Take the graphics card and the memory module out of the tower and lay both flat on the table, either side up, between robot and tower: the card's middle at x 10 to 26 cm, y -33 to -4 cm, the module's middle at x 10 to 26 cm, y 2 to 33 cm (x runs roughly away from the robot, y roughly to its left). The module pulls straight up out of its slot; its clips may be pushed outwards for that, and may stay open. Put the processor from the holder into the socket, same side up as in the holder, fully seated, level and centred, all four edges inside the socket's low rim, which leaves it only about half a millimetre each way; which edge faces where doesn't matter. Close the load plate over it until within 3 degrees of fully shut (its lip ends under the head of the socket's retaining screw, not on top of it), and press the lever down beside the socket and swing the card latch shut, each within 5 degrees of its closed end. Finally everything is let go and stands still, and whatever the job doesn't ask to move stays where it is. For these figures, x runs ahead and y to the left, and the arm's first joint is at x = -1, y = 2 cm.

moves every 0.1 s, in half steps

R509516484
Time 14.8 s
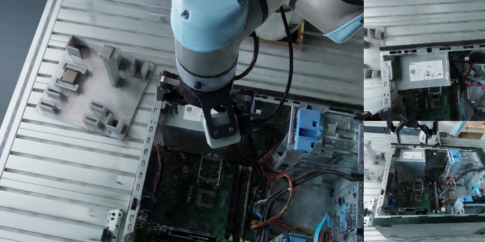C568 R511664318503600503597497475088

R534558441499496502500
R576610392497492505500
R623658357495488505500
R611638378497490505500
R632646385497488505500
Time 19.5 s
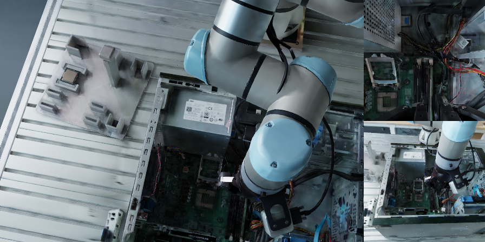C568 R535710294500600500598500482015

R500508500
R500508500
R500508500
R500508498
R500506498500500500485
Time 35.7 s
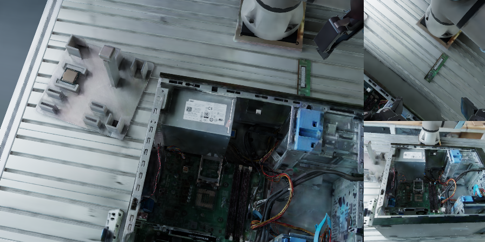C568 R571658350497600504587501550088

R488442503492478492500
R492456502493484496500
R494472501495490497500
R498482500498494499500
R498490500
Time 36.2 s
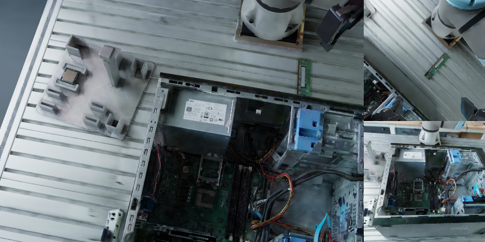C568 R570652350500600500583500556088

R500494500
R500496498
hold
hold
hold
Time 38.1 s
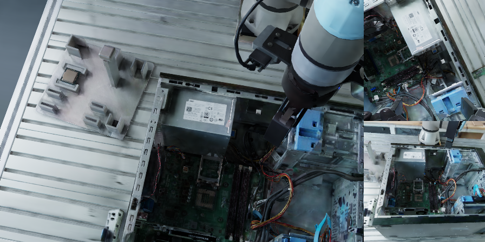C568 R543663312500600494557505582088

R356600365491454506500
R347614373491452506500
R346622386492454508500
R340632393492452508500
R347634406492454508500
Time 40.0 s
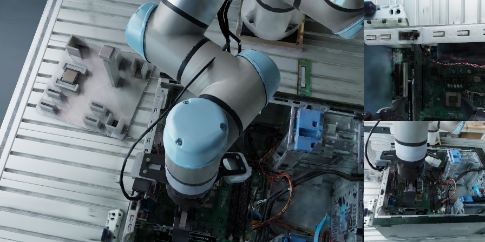C568 R504695284498599487518513597088

R497534488
R499542486
R501544487
R502546489504500501500
R502546491506500501500
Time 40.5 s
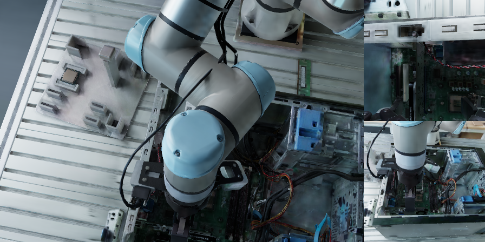C568 R504701282498599487518513597088

R501544494510500500500
R501540494510500500500
R501536494510500498500
R501534496510500498500
R501530494510500498494
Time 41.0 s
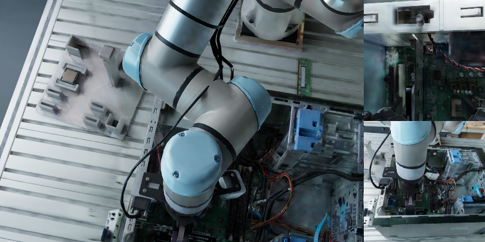C568 R504707281499600492518508598088

R500526490508500498494
R500520490508500498494
R499516488506500499479
R499512486506500499485
R501508485504500499486
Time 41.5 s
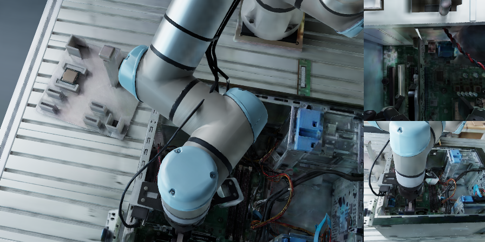C568 R503710280500600496519504598075

R501506485504500501471
R501504485504500501484
R499504488502500501486
R499504488502502500486
R500504490502502500484
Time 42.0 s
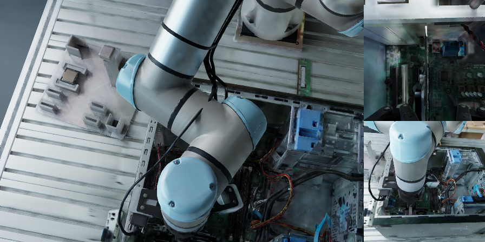C568 R503710278500600497519503598052

R500504490502502500486
R500502490502500500486
R500502490502500500486
R500502492
R500502492
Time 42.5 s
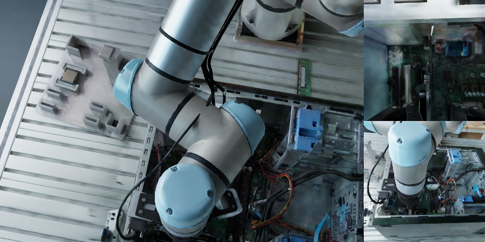C568 R503711276500600498519502598038

R500504492502500500492
R500504492502500500492
R501504494502500500492
R501504494
R501504494502500501493
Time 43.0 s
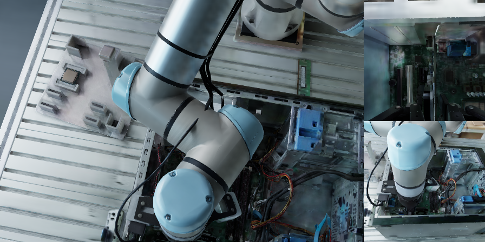C568 R503711275501600499520501598030

R501504494502500501494
R501504494502500501494
R501504496502500500482
R501504498502500500487
R501502498500500500488
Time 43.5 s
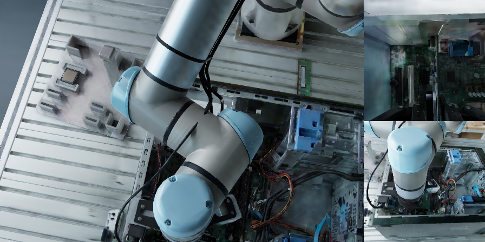C568 R502712275500600500520500598021

R503502497500500500488
R503502497500500500494
R501502498500500500494
R501502498500500500494
R502500500
R502500500
R502500500
R502500500
R504500499
R504502499
R502500500
R501500498
R501500498
R501502498
R504502499
R502502500
R502500500
R501500498
R501500498
R501500498
R502500500
R504494499
R502488500
R504482499
R504476499
R517476502
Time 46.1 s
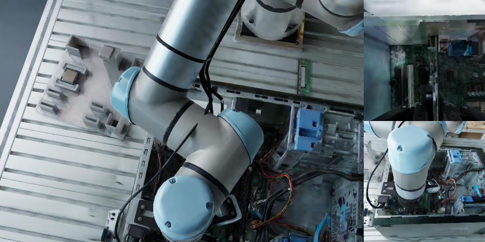C568 R503711275500600501520499598018

R528478504
R532484505
R539490509
R540492513
R540494515
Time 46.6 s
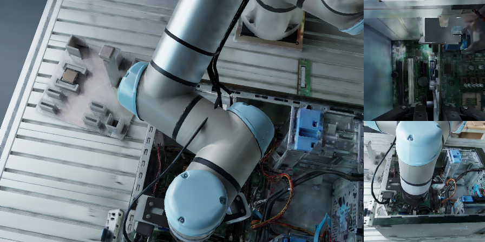C568 R507708275500600500520500598018

R541496517
R532494515
R527492512
R525492511
R523494509
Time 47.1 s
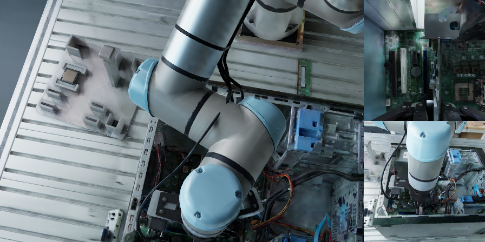C568 R511707277500600500520500598018

R521494510
R516494507
R520486506
R522478505
R528470506
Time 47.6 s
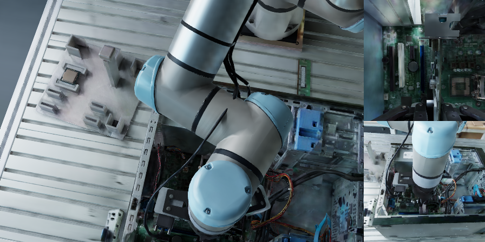C568 R514706278500600500520500598018

R524474505
R517480504
R511488504
R507492503
R504496501
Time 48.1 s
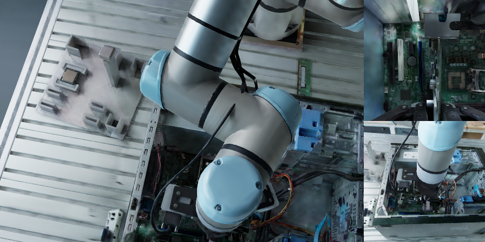C568 R517703279500600500520500598018

hold
hold
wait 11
R498482500
R500438500
R505376503
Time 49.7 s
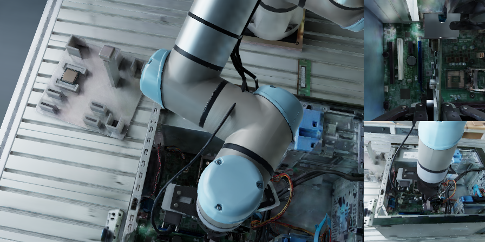C568 R517703279501600500520499598018

R511314512
R522274524
R529270534
R529304534
R523362528
